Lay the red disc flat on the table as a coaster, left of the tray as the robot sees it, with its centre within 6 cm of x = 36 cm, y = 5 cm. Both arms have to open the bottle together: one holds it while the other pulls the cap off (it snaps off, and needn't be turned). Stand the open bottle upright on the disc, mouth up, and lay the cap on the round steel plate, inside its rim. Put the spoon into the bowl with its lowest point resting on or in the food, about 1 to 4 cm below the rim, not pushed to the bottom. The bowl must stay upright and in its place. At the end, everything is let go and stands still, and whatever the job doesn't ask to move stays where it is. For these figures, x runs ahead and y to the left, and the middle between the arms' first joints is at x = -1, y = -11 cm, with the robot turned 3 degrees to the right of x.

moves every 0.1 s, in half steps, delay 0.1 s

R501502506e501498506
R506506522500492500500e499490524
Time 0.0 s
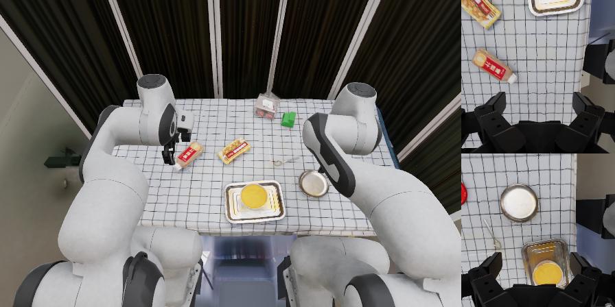C558 R577703372497600497491497400085e572617256 L450702379499600498496498400085e447618262

R511512545500484500500e499478553
R519526574500474500500e502466590
R529542604498464498500e501456631
R541564629498456498500e505454671
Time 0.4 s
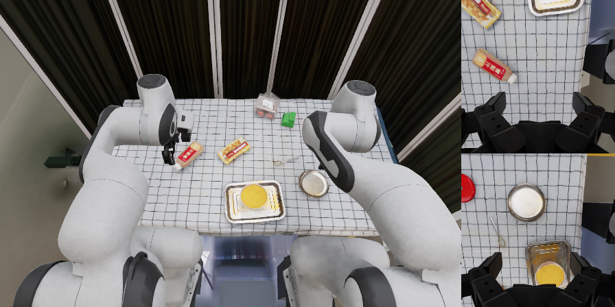C558 R578704378497600500499500400085e572616261 L450702379499600498496498400085e447618262

R551586648496450497500e509460704
R556608661495444497500e516472728
R561632666493440496500e520492745
R565652667493438496500e527514753
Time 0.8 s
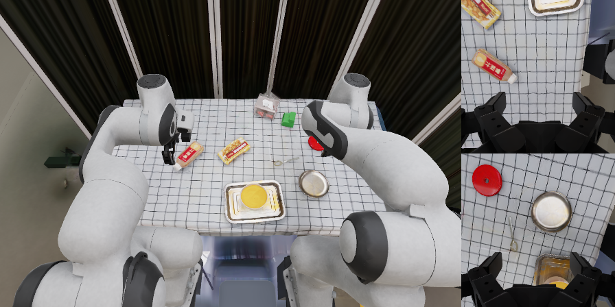C558 R584714396498600502523502403085e573611283 L450702379499600498496498400085e447618262

R567672659495436497500e534538750
R565684648495438497500e538562739
R562692632496440497500e540580721
R558688612496444497500e541592696
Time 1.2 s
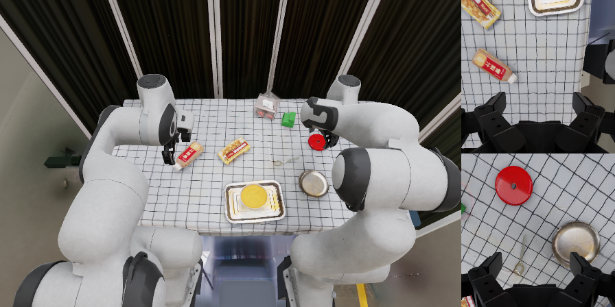C558 R593736417499600501551502414085e577614314 L450702379499600498496498400085e447618262

R552678593496448497500e540596670
R544658574498454498500e537592638
R533628558498464500500e531580607
R522590543498474500500e523560574
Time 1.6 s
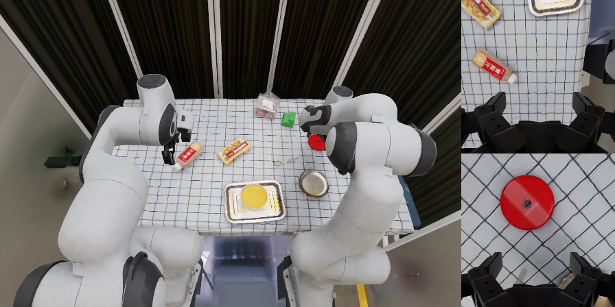C558 R600760428500600500570500429085e582625336 L450702379499600498496498400085e447618262

R512552529500484500500e515538544
R508526522500490500500
R503510513500492500500
R502506509
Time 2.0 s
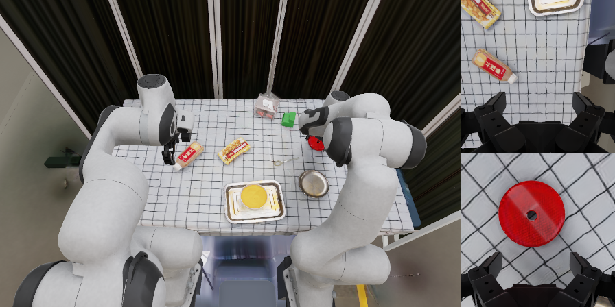C558 R602768432500600500575500434085e584631344 L450702379499600498496498400085e447618262

R503508505
R504510503
R504510501
R504510501
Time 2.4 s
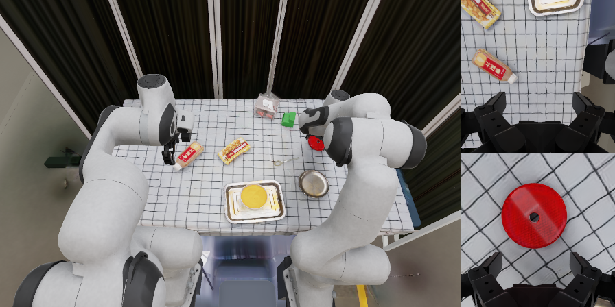C558 R602768432500600500577500436085e584631344 L450702379499600498496498400085e447618262

R502506502
hold
hold
hold
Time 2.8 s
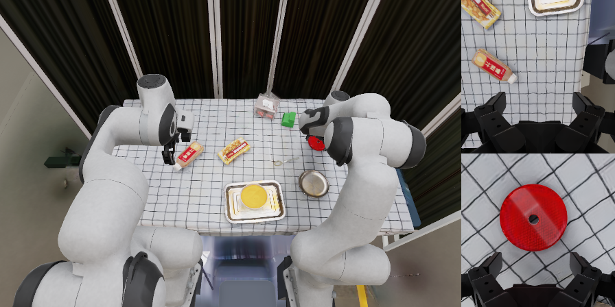C558 R602769433500600500577500436085e584632345 L450702379499600498496498400085e447618262

hold
R499498496
R499498496
R499498496
R499498496
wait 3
R503504496500490500500
R505510495500478500500
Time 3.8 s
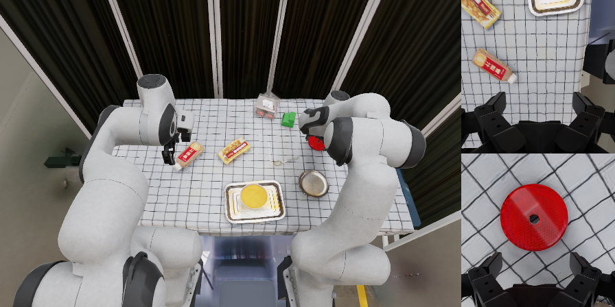C558 R602769433500600499577500437085e585632345 L450702379499600498496498400085e447618262

R509522494500468500500
R510532492500462500500
R508544493502470500500
R504550499502482500500
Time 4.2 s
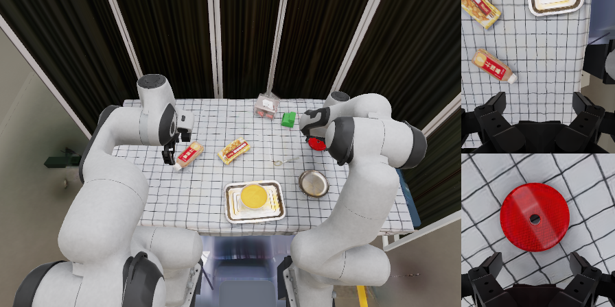C558 R603771432500600498586499448085e586633345 L450702379499600498496498400085e447618262

R502540502504492501500
R501536506504496501500
R502532511506496499500
R505526517506498499500
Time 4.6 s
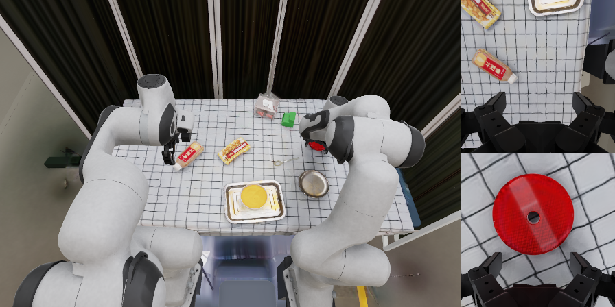C558 R603776430500600497588499453085e587635347 L450702379499600498496498400085e447618262

R506522522
R509516524
R511512527
R511512525
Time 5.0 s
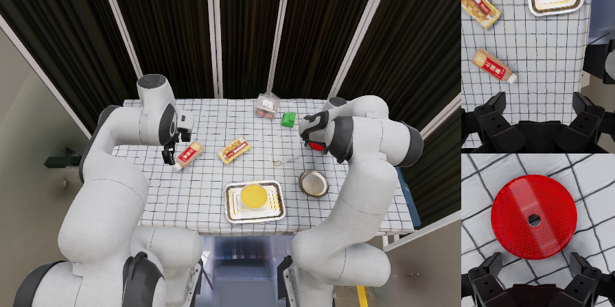C558 R603778431500600498588499453085e587636348 L450702379499600498496498400085e447618262

R510512522
R508512520
R508510520
R507510518
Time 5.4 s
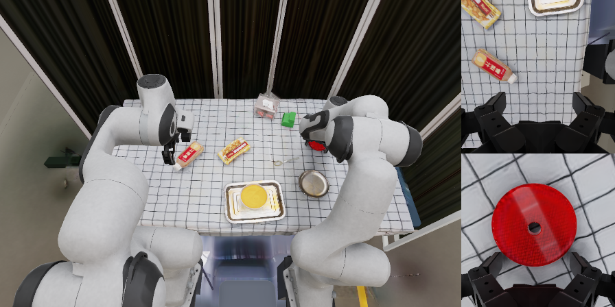C558 R604778433500600499588499453085e587637349 L450702379499600498496498400085e447618262

R507510518
R507510514
R506510511
R504508509
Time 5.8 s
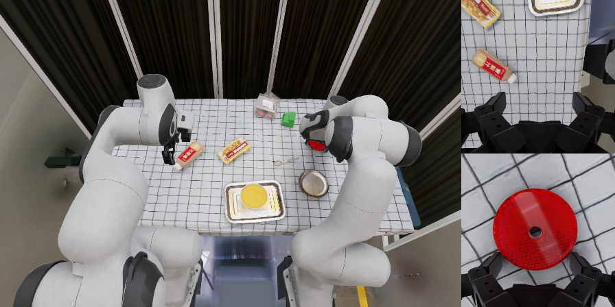C558 R605778434500600499588499453085e588638350 L450702379499600498496498400085e447618262

R504508509
R504508509
R504508509
R503506507
R501504504
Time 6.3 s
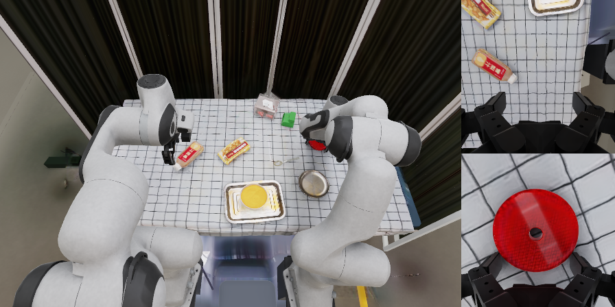C558 R605779435500600499588499453085e588639350 L450702379499600498496498400085e447618262

hold
hold
hold
hold
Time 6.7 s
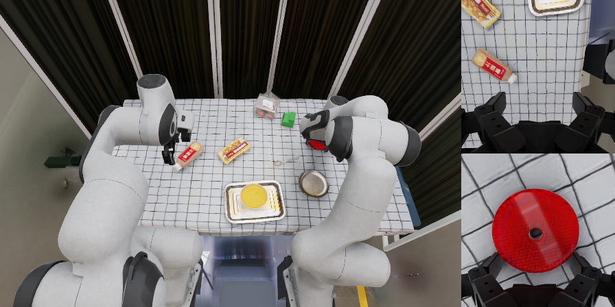C558 R606779435500600500589500454085e588639351 L450702379499600498496498400085e447618262

hold
hold
hold
R498500498500500500489
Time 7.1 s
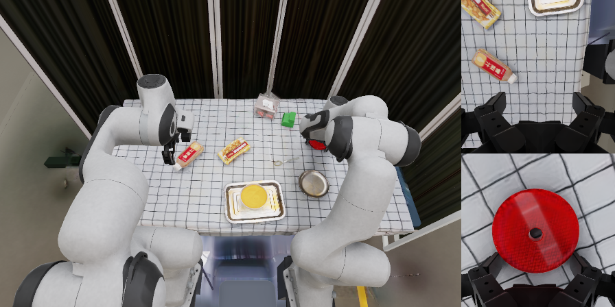C558 R606779436500600500589500454085e588639351 L450702379499600498496498400085e447618262

R498500498500500500489
R498502498500500500491
R498502498500500500491
R498502498500500500491
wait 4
R498492498
R498482498
R498466498
R498450498
R501450496
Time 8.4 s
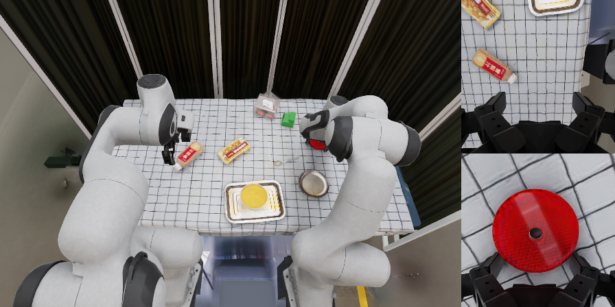C558 R605779436500600500589500454083e588639350 L450702379499600498496498400085e447618262

R501454494
R502462488
R501470484
R499474484
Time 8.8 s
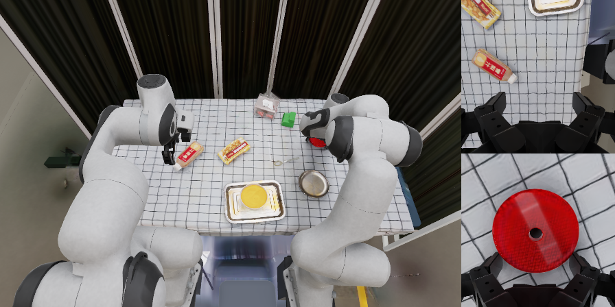C558 R605776438500600502589501454083e588637349 L450702379499600498496498400085e447618262

R499474484
R499474485
R500480490
R499488494
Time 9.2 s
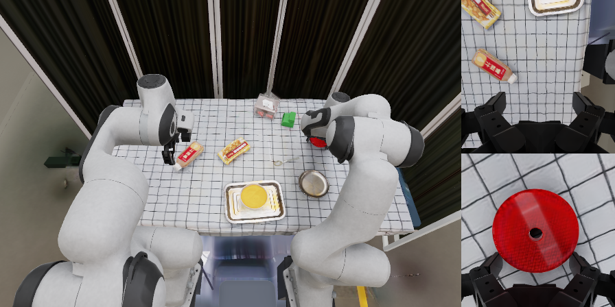C558 R605774436500600501589500454083e588636348 L450702379499600498496498400085e447618262

hold
R500504500
R500508502
R499506504
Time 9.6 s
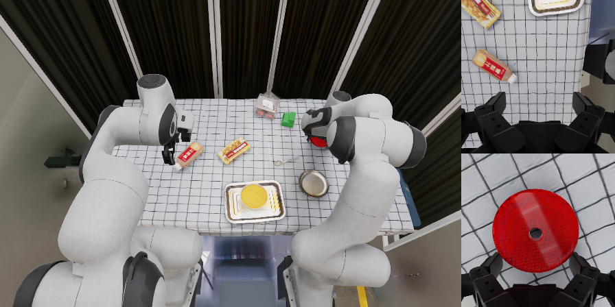C558 R605772435500600500589500454083e587635347 L450702379499600498496498400085e447618262

R501506506
R501506506
R501504506
R501504506
R501504506
R501504506
R493480503 L480490500500492500500
R486454499 L460482498500486500500
R462440488500498500490 L440472496500478500500
R438432475 L424466492498474500500
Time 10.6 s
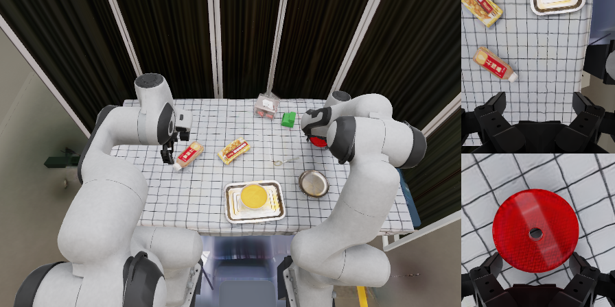C558 R604771435500600500589500454083e587634346 L448701380500600499498499400085e447618262

R426434462498496500490 L425466488498474502500
R413448449 L435470487498478502500
R408462440498496500490 L448476487495482503500
R413472437 L458480487495484503500
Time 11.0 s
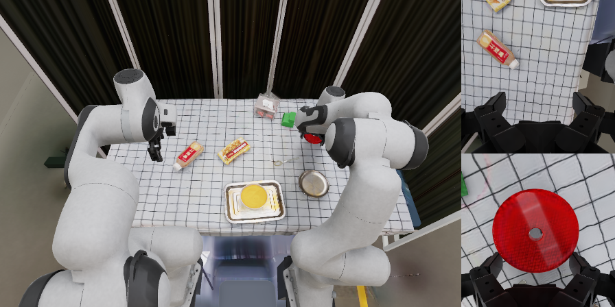C558 R594764434499600501590501457083e583630342 L438697380501600500509500400085e449619261

R415480437498498498490 L472486488495488503500
R415482439500498498490 L482492490495492503500
R420484444 L488496489495494503500
R417484446503498496490 L492498490495496503500
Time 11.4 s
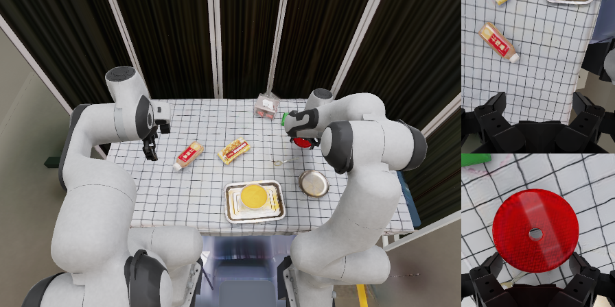C558 R581763427499600498591501459083e579626338 L435695379501600500514500401085e449619260

R417484446503496496490 L492498490
R421484449503496496490 L492498490
R419486448505496497490 L493498492
R419486448505496497490 L495498495
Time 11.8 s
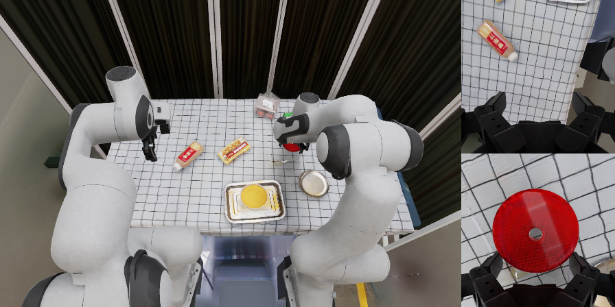C558 R568763421498600498592501461083e575623335 L434695379500600499515499401085e449619260

R423486449505496497490
R423486449505496495490
R421486449505498495490
R424486452505498497490
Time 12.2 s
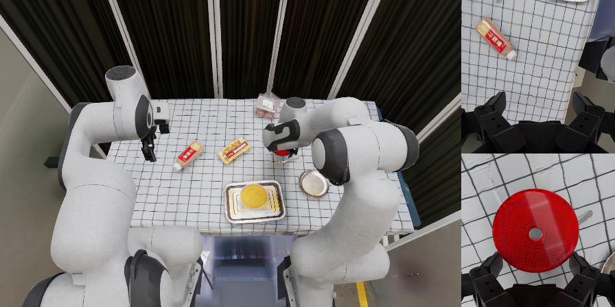C558 R553763415499600498593501464083e571622332 L434695378499600498516498401085e449619260

R422486451505496497490
R422486451505496497490
R426488454505496497490
R424488453505498497490
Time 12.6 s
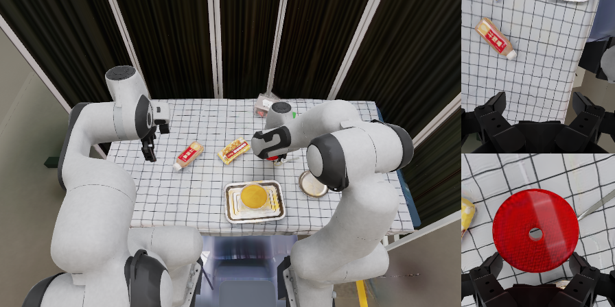C558 R542763410499600498594501467083e567621330 L434695378499600498516498401085e449619260

R422488453505498497490
R426488454505498497490
R424488453505496497490
R423488455505496497490
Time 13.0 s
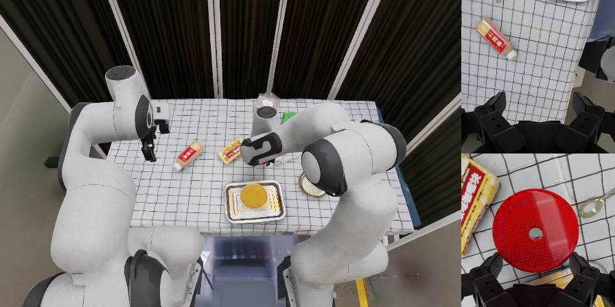C558 R529762404499600498595500469083e564620328 L434695378499600498516498401085e449619260

R427488456505496497490
R425490456504496499490
R423490455504496499490
R427490458504498499490
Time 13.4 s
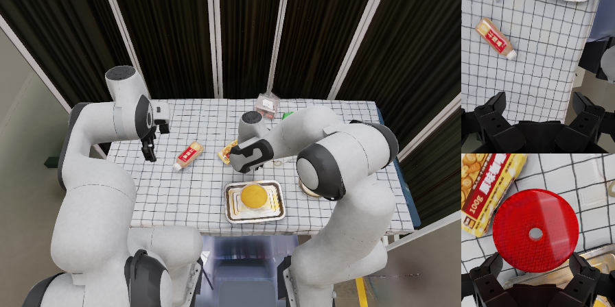C558 R516762398499600498596500472083e560620327 L434695378499600498516498401085e449619260

R425492460505498497490
R420492461505496497490
R421492465505496497490
R417494466
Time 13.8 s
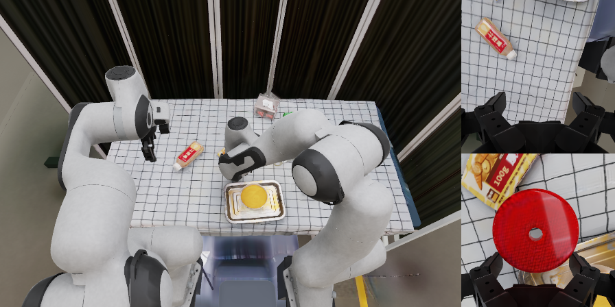C558 R504762391499600498597500474083e557620326 L434695378499600498516498401085e449619260

R415496468502496498490
R418500471
R416502470500496498490
R414504470
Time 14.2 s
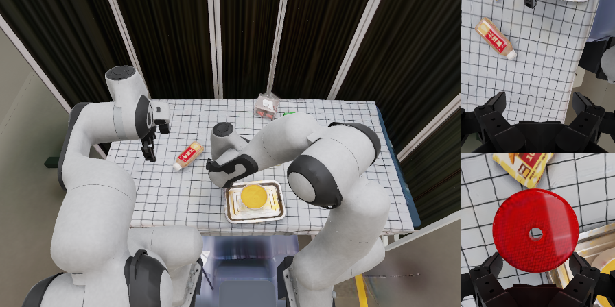C558 R491760386499600500597501477083e553620324 L434695378499600498516498401085e449619260

R416504470501496496490
R416514470
R417524468499496496490
R424530472
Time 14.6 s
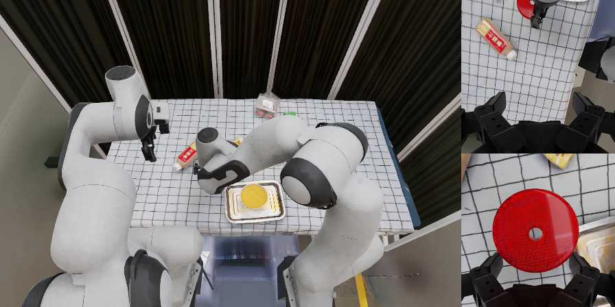C558 R479761380498600500598502480083e549622325 L434695378499600498516498401085e449619260

R444556482
R466578495
R483580505
R492578511
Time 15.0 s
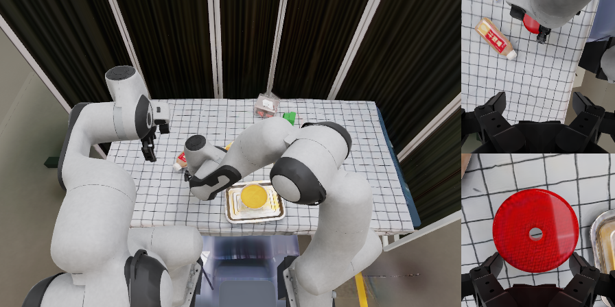C558 R471767376499600499598500481083e544626329 L434695378499600498516498401085e449619260

R493568513
R491552512
R489540512
R490524510
